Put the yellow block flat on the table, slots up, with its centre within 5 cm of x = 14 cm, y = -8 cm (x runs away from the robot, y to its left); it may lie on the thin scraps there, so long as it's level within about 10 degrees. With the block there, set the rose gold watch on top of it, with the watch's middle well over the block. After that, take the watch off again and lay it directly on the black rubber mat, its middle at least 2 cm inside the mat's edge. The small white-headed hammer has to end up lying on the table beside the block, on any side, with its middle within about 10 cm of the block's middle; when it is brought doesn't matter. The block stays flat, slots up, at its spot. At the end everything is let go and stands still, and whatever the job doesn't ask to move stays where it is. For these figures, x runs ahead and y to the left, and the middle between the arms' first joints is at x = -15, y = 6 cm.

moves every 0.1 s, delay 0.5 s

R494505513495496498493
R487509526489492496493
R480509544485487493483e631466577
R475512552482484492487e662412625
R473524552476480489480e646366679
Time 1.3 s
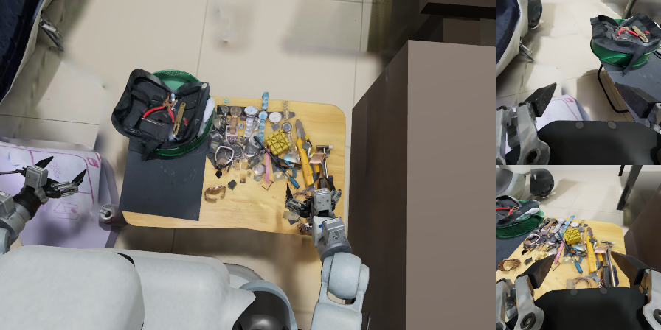C579 R537753291484558580598500519102e534703144 L378754303528561574594499466102e366706156

R474529555472479487487e587317733
R490522540479486487492e540354681
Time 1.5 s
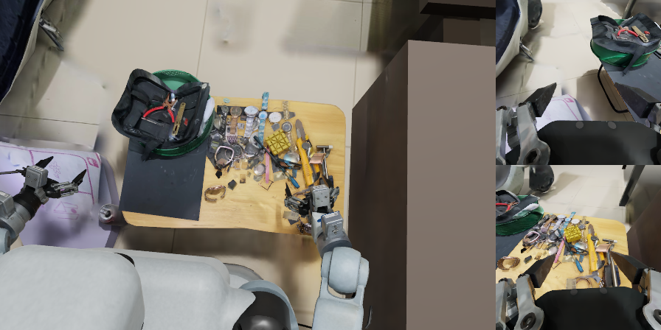C579 R536755293483563575597500522099e540704148 L378754303528561574594499466102e366706156

R504516527486493488500e509398624
R510509516494498491500e495447564
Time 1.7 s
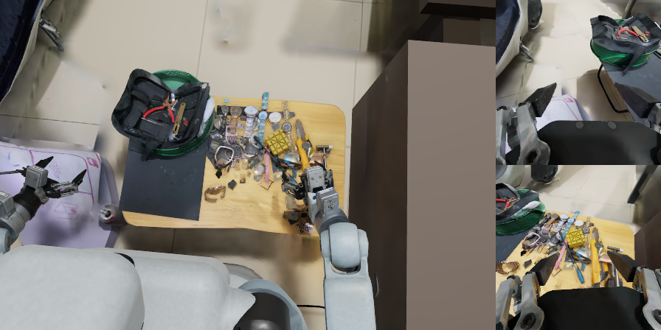C579 R532755302479569569596500529089e562699162 L378754303528561574594499466102e366706156

R507504504499500496500
R502503498
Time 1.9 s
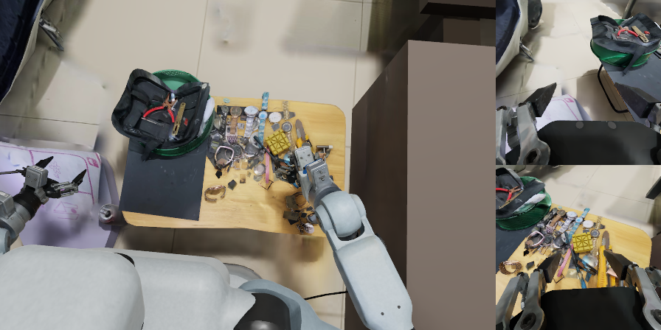C579 R525758310472576558591502541078e584680187 L378754303528561574594499466102e366706156

hold
hold
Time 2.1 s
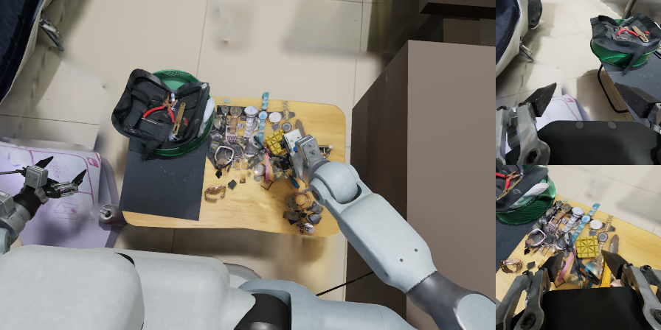C579 R522761315472584547588502548073e592659213 L378754303528561574594499466102e366706156

R498513504
R495526507
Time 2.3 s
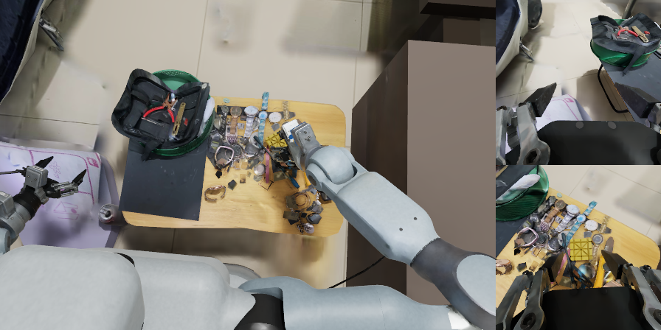C579 R524763318477587544587499549073e592649225 L378754303528561574594499466102e366706156

R496532506
R496532505
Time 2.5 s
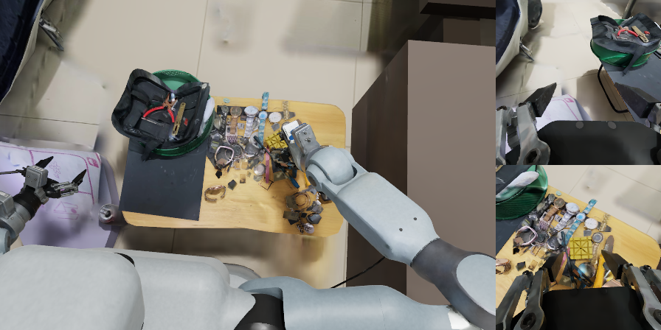C579 R524763318477587544587499549073e591649226 L378754303528561574594499466102e366706156

R498523504
R499516501
R500507502500500500472
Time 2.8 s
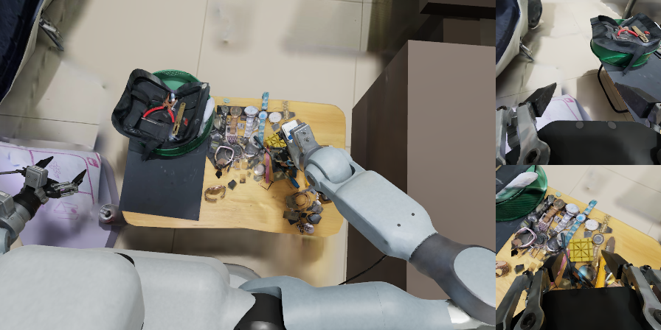C579 R523767320476586545588499548073e590648231 L378754303528561574594499466102e366706156

R500502501499499500472
R500500501500499500481
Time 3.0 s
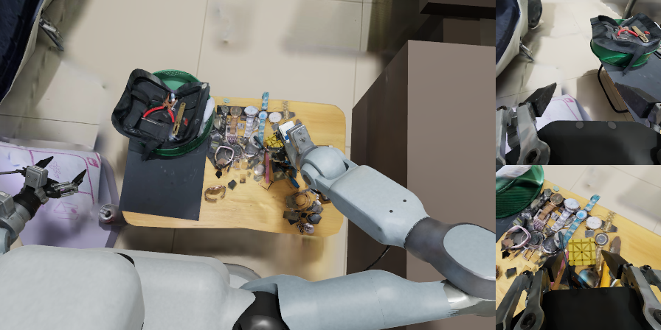C579 R522772321476586545587499548073e589647237 L378754303528561574594499466102e366706156

R500499501500500500489
R500499501500500500489
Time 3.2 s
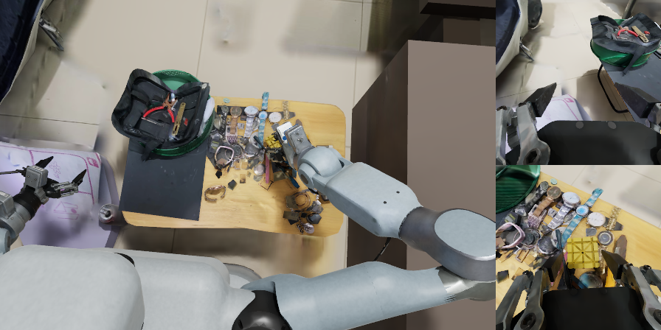C579 R521776321477587544587499549073e588648242 L378754303528561574594499466102e366706156

R500500501500500500489
R499492500
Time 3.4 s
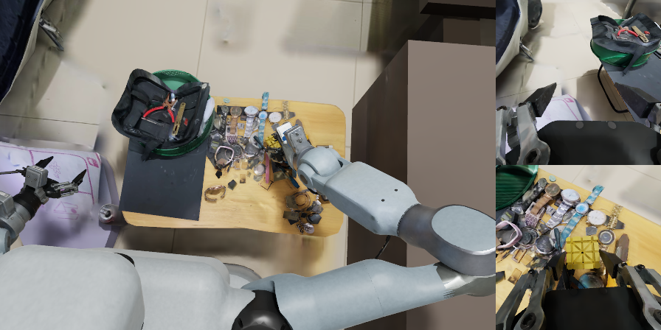C579 R521778321477587543587499549057e587648243 L378754303528561574594499466102e366706156

R499485499
R498476498
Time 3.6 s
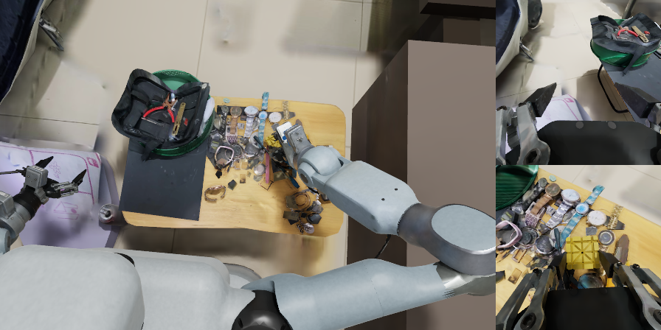C579 R522778321477587543587499549058e587648243 L378754303528561574594499466102e366706156

R497471497
R496480499
R497492501
hold
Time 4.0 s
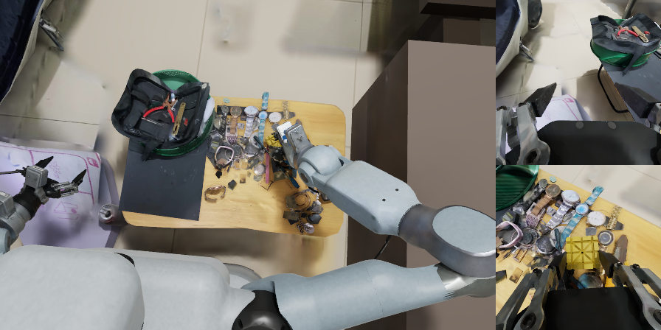C579 R522775321477587543587499549058e588647241 L378754303528561574594499466102e366706156

hold
hold
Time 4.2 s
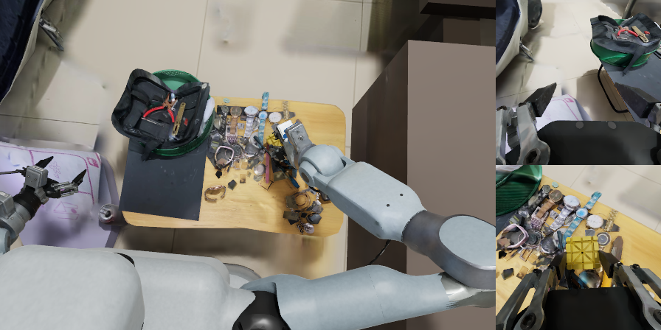C579 R522771320477587543587499549058e589646238 L378754303528561574594499466102e366706156

hold
hold
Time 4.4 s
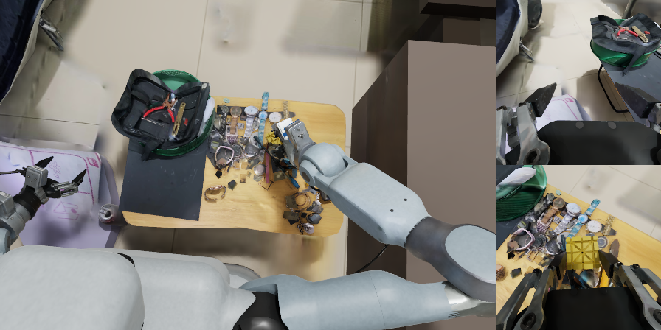C579 R521767321477587544587499549058e589646235 L378754303528561574594499466102e366706156

hold
R492500489500490500490
R484501479500479500490
R481502473500474500490
R481501473500473500490
R481501473500473500490
R481501474500473499490
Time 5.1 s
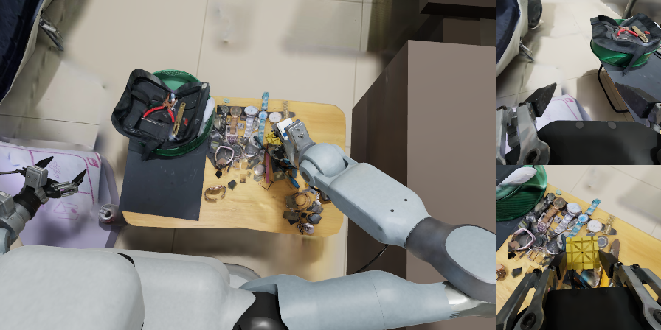C579 R519767319474587542584499554058e589646235 L378754303528561574594499466102e366706156

R481502473500473499490
R480502473500473500490
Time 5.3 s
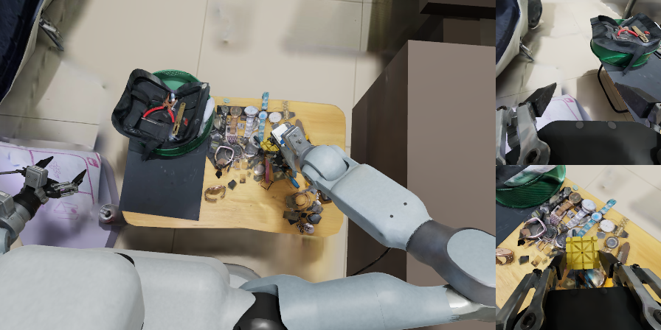C579 R515768313466587536572499570058e589645234 L378754303528561574594499466102e366706156

R480504470500472500490
R479506468500472499490
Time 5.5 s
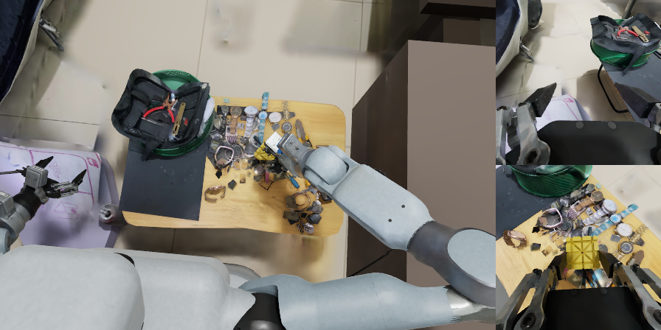C579 R512768308460587531560499580058e589644234 L378754303528561574594499466102e366706156

R481511473500477499490
R482514477499481500490
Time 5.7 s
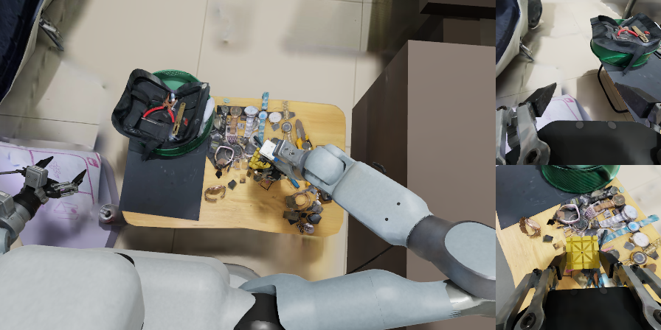C579 R508768302455587522543499590058e588641237 L378754303528561574594499466102e366706156

R488520483499489500490
R492523489500497500490e497516515
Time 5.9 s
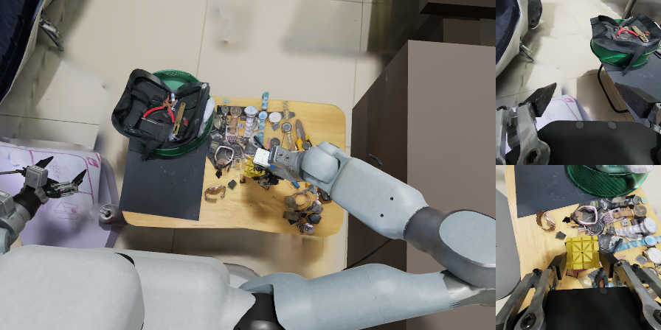C579 R504768296452587513524499597058e585639242 L378754303528561574594499466102e366706156

R496518494e501514507
R498511497
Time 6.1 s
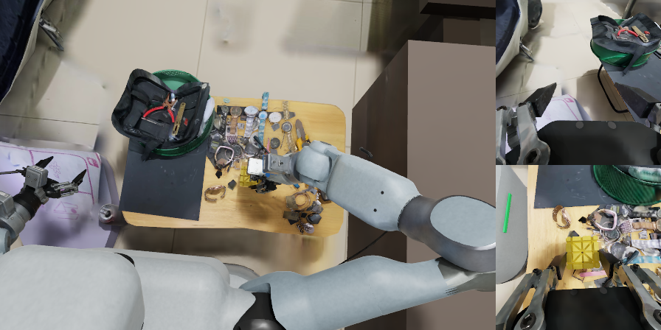C579 R500770290451587504505498600058e583637248 L378754303528561574594499466102e366706156

R499505502501499500520
R499502501500499500520
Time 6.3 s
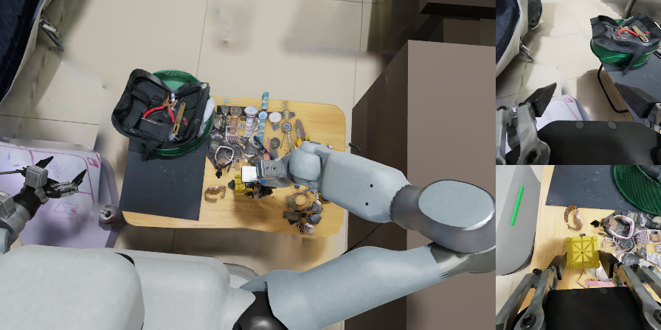C579 R497773285450587498494499600058e581637253 L378754303528561574594499466102e366706156

R499500502500500500515
hold
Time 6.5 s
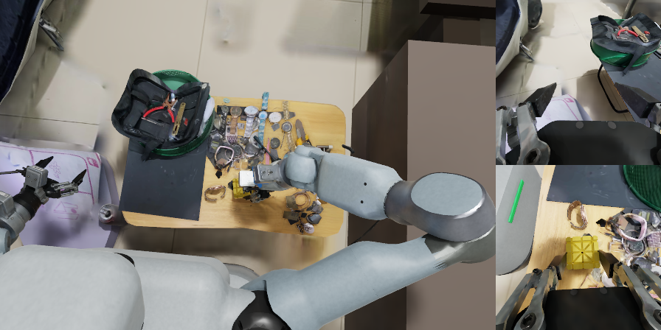C579 R496778283450587497493500600058e580640256 L378754303528561574594499466102e366706156

hold
hold
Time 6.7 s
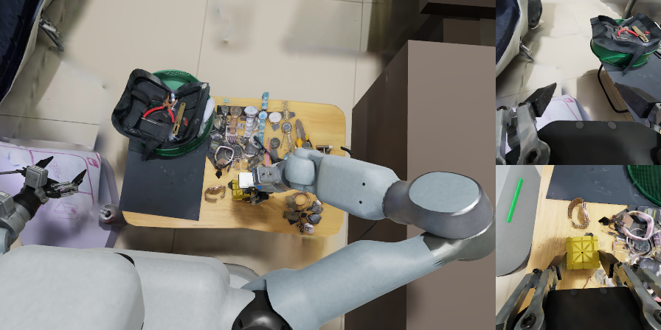C579 R496779283450587497493499600060e580642257 L378754303528561574594499466102e366706156

hold
hold
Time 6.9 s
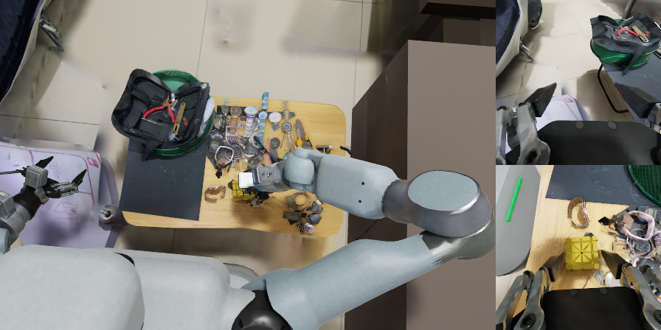C579 R496779283450587497493499600076e580642257 L378754303528561574594499466102e366706156

hold
hold
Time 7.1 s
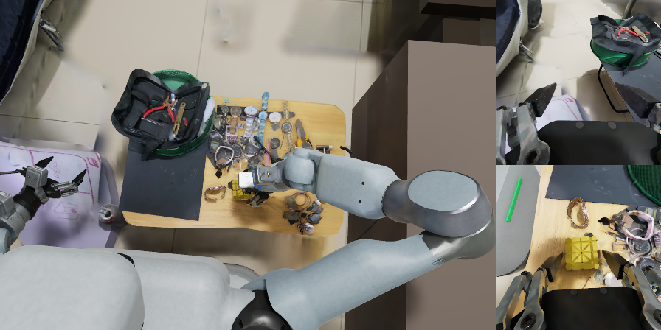C579 R496779283450587497493499600076e580641257 L378754303528561574594499466102e366706156

hold
R499487500
R498473500
R483468498500492506500
R471472496498485512500
R462486497498483512495
R456498498498485511495
R472502495498491507500e490515523
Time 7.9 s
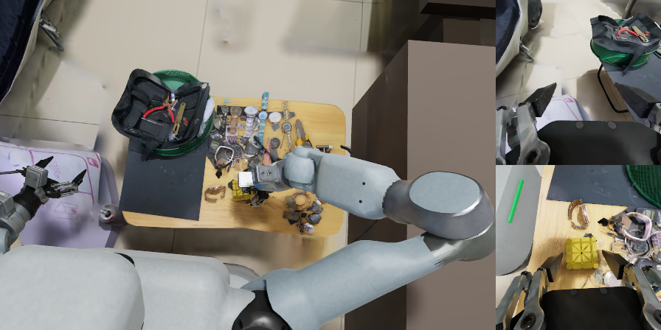C579 R496776283451587496492500600076e580640256 L378754303528561574594499466102e366706156

R493502498499497502500e500509504
hold
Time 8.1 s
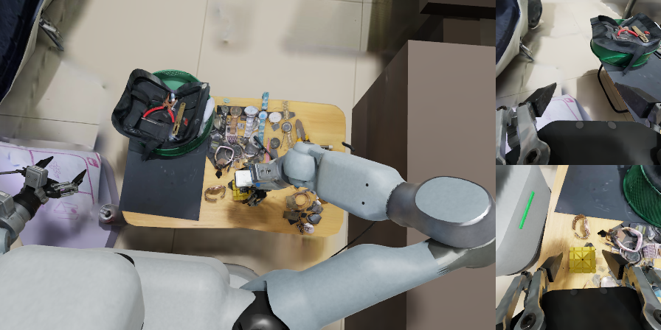C579 R489768281444582489481500598076e579638257 L378754303528561574594499466102e366706156

hold
hold
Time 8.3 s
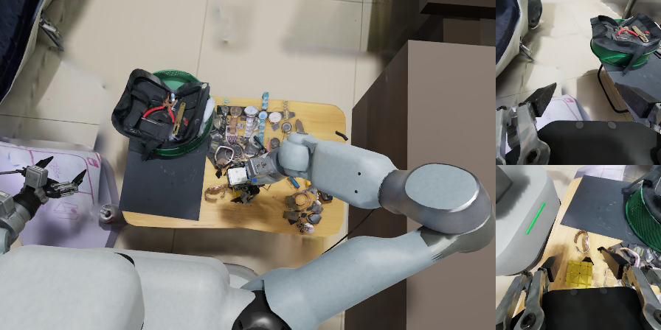C579 R480767281439577482471499596072e576640262 L378754303528561574594499466102e366706156

hold
R496511499
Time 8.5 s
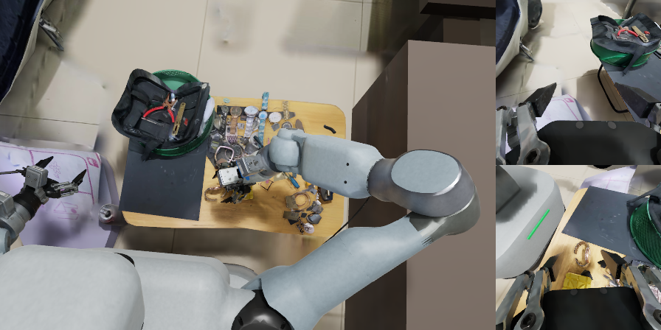C579 R478767280438576479468500595071e575642265 L378754303528561574594499466102e366706156

R492523499
R491526497
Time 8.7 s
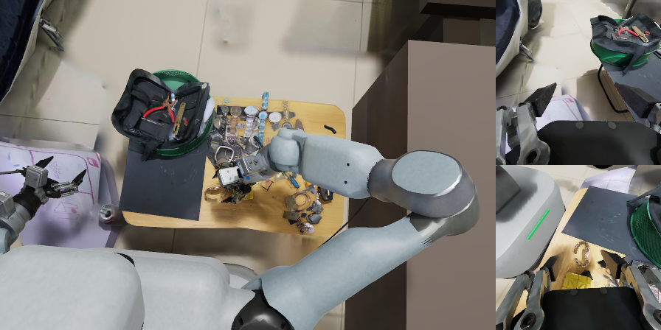C579 R478767281438576479468500595071e575642265 L378754303528561574594499466102e366706156

R491523497
R493517498
R496512499
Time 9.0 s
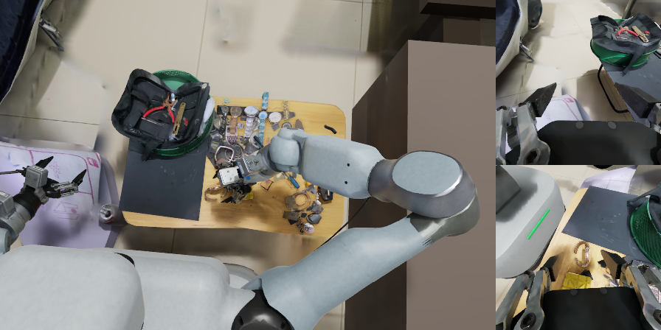C579 R478769281438576480468499595071e574643267 L378754303528561574594499466102e366706156

R498506500500500500461
R499502501501500500461
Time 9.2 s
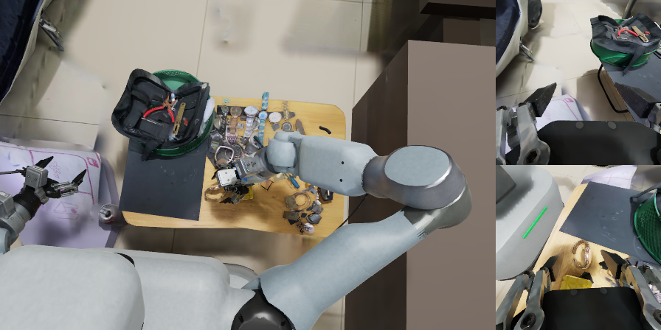C579 R477773280438576480468499595071e573645269 L378754303528561574594499466102e366706156

R499500501501500500472
R499499500500500500487
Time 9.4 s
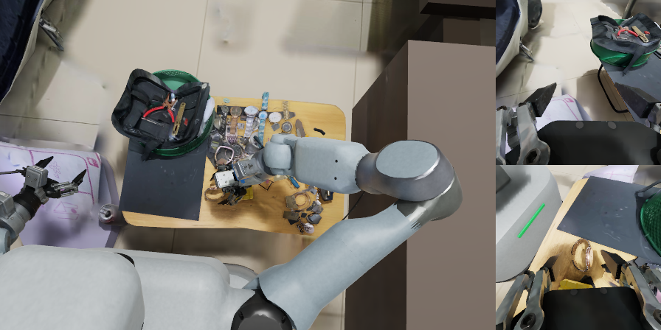C579 R475777280438576480468500595071e571648272 L378754303528561574594499466102e366706156

R499499500500500500487
R499499500500500500487
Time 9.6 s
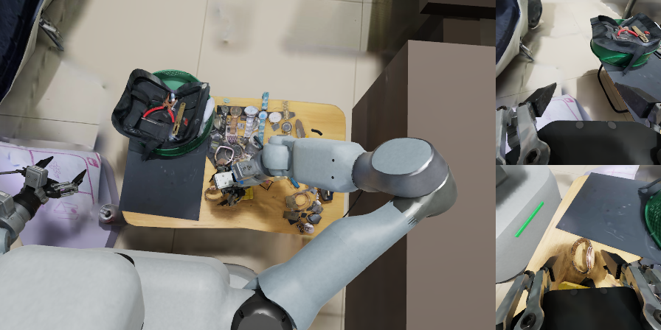C579 R475779279438576479468500595061e571650273 L378754303528561574594499466102e366706156

R500492500
R501485500
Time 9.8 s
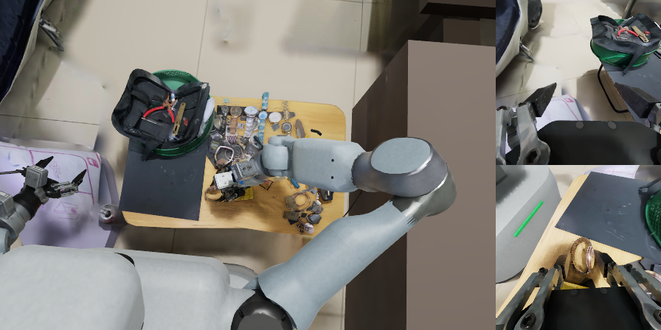C579 R475779280438576480468499595046e570650273 L378754303528561574594499466102e366706156

R502475500
R503469499
R501479500e510492484
R500493500e506500492
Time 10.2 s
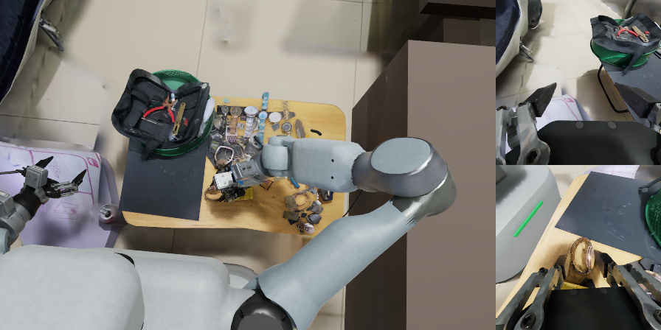C579 R475779280438576480468499595046e571649273 L378754303528561574594499466102e366706156

hold
hold
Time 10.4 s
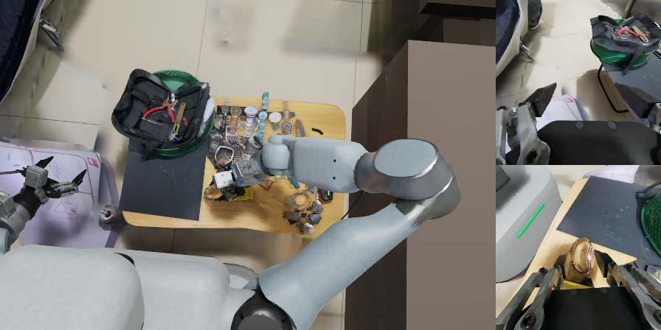C579 R475775280438576480468500595046e572647271 L378754303528561574594499466102e366706156

hold
R507498501500512500490
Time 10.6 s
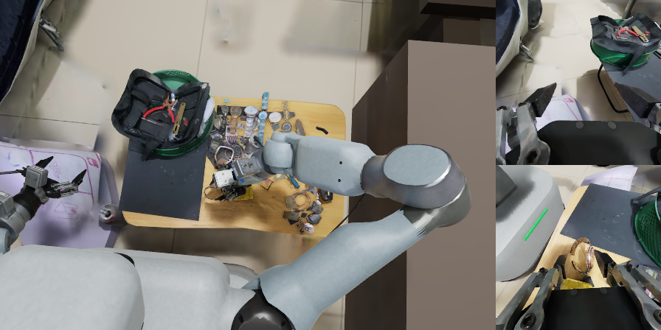C579 R475770280439576480468500595046e573644268 L378754303528561574594499466102e366706156

R514497503500523500490
R516497500499527501490
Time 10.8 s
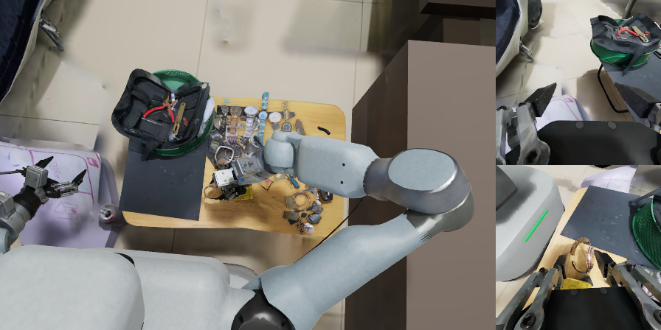C579 R475769280438576480468499595046e574644267 L378754303528561574594499466102e366706156

R515496500500526501490
R518496500500526501490
R519495501499527501490
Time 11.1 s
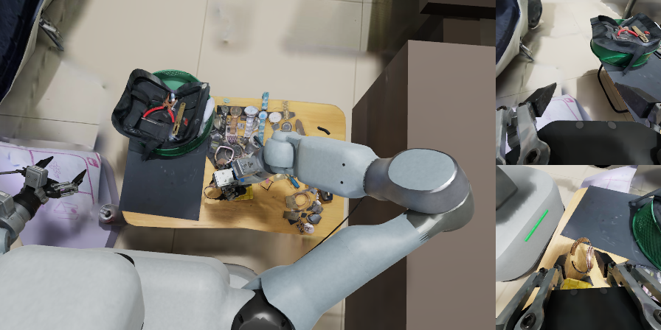C579 R476769281437576484474499597046e577645263 L378754303528561574594499466102e366706156

R517497502499527501490
R514498502500527501490e510533430
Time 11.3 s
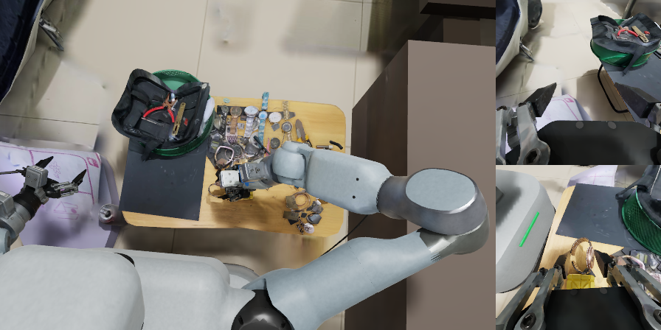C579 R479769282436576494489499599046e581646256 L378754303528561574594499466102e366706156

R512500500500524501490e505533437
R509501500500521501490
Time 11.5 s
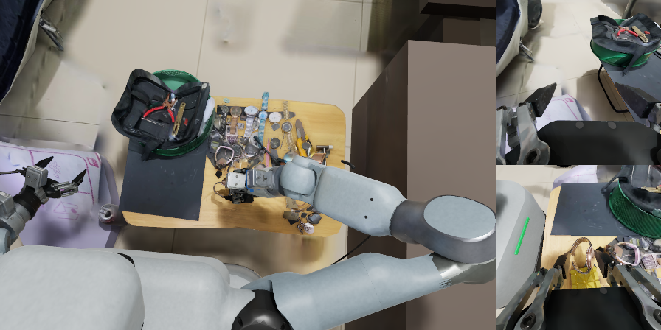C579 R484768282436576510513499599046e588649241 L378754303528561574594499466102e366706156

R508507501500512501490
R507513500500503501490
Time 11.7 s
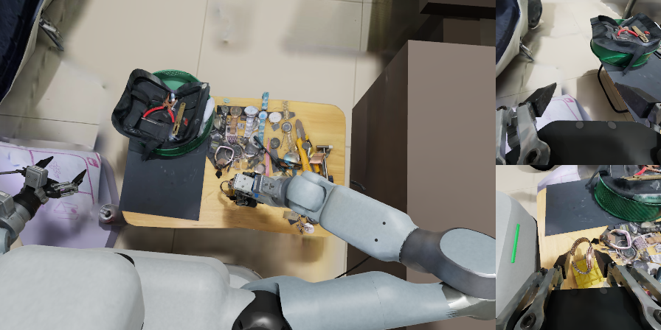C579 R487768283438577519528499596046e591652231 L378754303528561574594499466102e366706156

R507515500
R504513499
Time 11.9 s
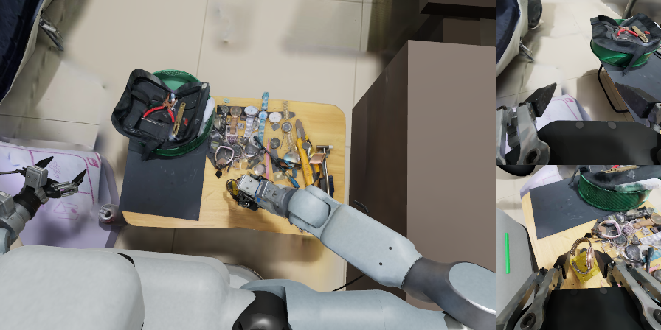C579 R490768284443577530546499589046e593658218 L378754303528561574594499466102e366706156

R501507498499500500525
R501503498499500500525e500501500
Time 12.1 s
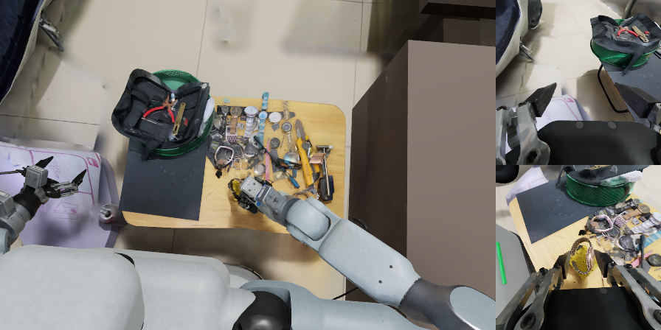C579 R492769285447576538557499582046e593662210 L378754303528561574594499466102e366706156

R501501500500501500519e500503496
R501501500500500500505
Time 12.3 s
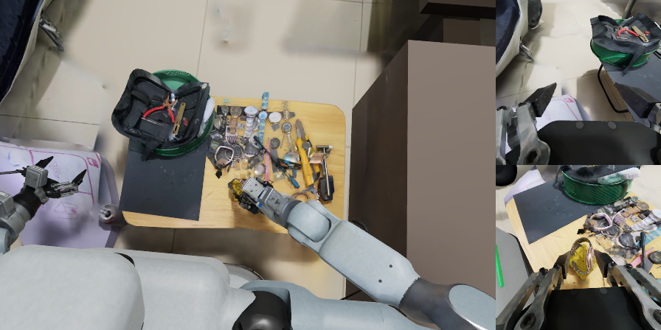C579 R493772285447576539558499581046e593661213 L378754303528561574594499466102e366706156

hold
hold
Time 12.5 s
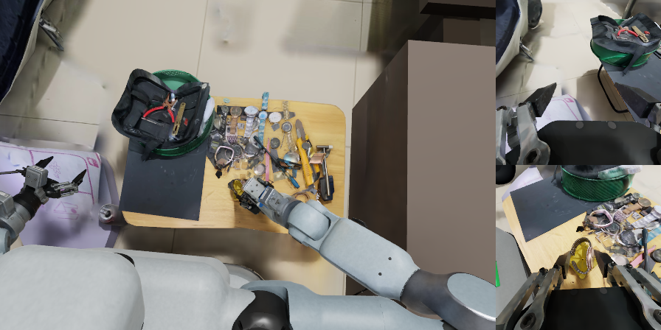C579 R493773285447576538558499582050e593659216 L378754303528561574594499466102e366706156

hold
hold
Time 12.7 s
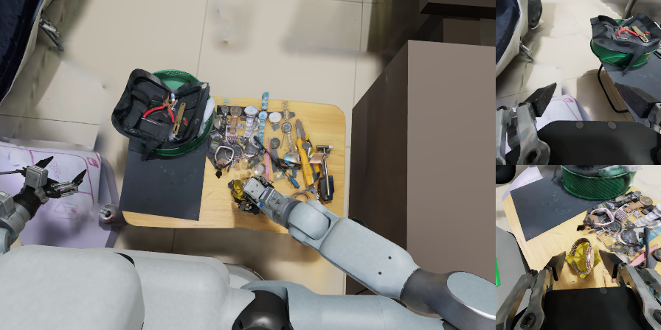C579 R493773285447576538558500581067e593659216 L378754303528561574594499466102e366706156

hold
hold
